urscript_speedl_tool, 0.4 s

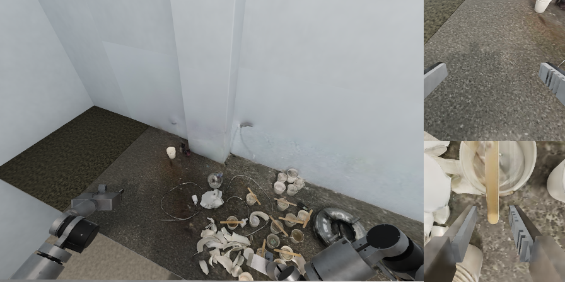R 203 900 173, -3 96 27, 91 14 -38, 27. L -444 741 422, -3 67 74, 100 2 3, 77. Base. Camera 956, 0 71 71, 100 0 0

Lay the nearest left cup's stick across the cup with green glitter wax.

speedl(in_tool([-0.001, 0.002, 0.005, 0.00, 0.00, -0.01]), a=5) # right
rq_move(190) # right
speedl(in_tool([0.000, 0.000, 0.000, 0.00, 0.00, 0.00]), a=5) # left
rq_move(2) # left
set_base([0.000, 0.000, 0.000])
